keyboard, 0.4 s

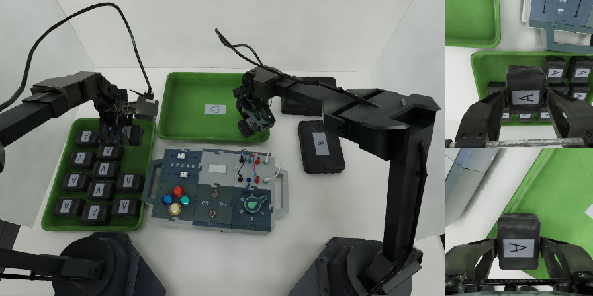R 73 670 412, 1 100 -2, -52 2 86, 53. L -273 589 337, -1 100 1, 0 1 -100, 53. Camera 746, -2 90 44, 100 2 0

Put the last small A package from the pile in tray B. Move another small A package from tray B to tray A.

R> a61 f11 w23 e10 x18 L> a14 f62 s7 x18
